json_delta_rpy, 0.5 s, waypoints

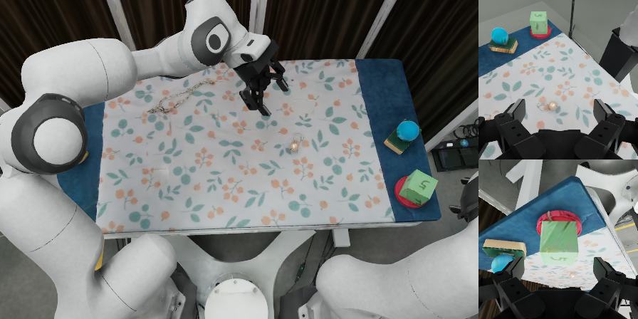R 335 -569 124, 33 62 -71, -88 47 0, 85. L 508 -43 247, -33 -62 -71, -88 47 0, 85. Camera -30 22 1121, 38 2 -92, 9 -100 2

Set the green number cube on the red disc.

{"right": {"position": {"x": -0.9, "y": 2.1, "z": -1.1}, "rotation": {"roll": 0.2, "pitch": 0.2, "yaw": 0.0}}, "left": {"position": {"x": 0.1, "y": 0.0, "z": -0.1}, "grip": 1.00}}
